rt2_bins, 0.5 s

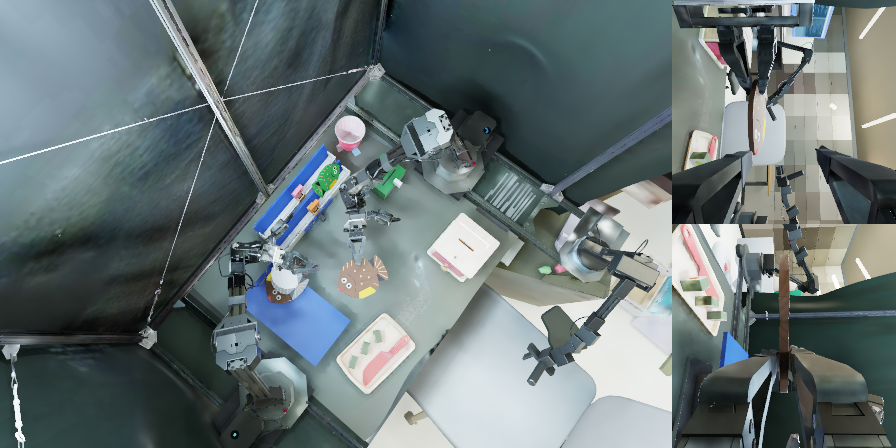R 36 12 190, -72 70 1, 2 2 100, 7. L 117 105 233, -88 -48 -1, -1 0 100, 56. Camera -40 195 1511, 14 -17 -97, -78 -62 -1

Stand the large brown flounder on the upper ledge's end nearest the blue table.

0 128 117 134 129 129 157 255 112 101 119 127 129 129 16
